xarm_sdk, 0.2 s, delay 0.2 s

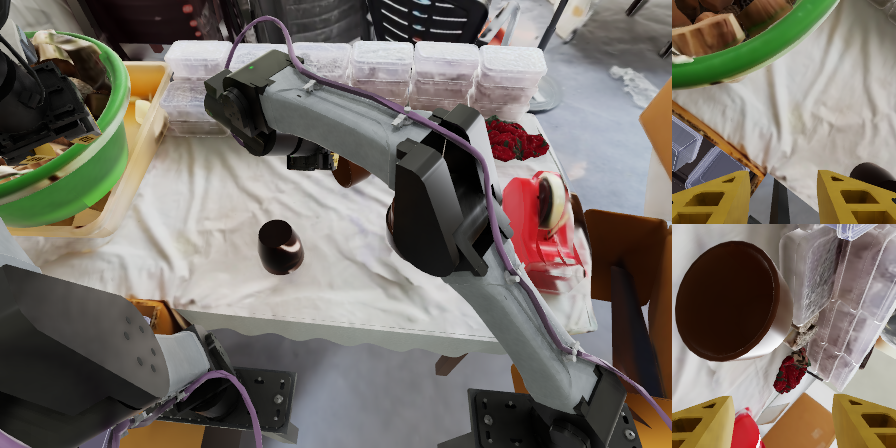R 391 100 150, 67 -39 -63, 68 0 73, 45. L 205 382 301, 39 27 -88, 61 -79 3, 29. Camera -75 31 570, 57 9 -82, 10 -99 -4
right.set_servo_cartesian([390.5, 100.0, 150.0, 130.7, 15.5, 72.7])
right.set_gripper_position(414)
left.set_servo_cartesian([204.9, 382.4, 300.8, 178.2, -28.4, 38.6])
left.set_gripper_position(266)

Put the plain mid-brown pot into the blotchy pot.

right.set_servo_cartesian([414.6, 122.4, 113.1, 127.5, 27.3, 79.4])
right.set_gripper_position(417)
left.set_servo_cartesian([211.8, 393.4, 308.7, 179.8, -31.0, 38.1])
left.set_gripper_position(279)
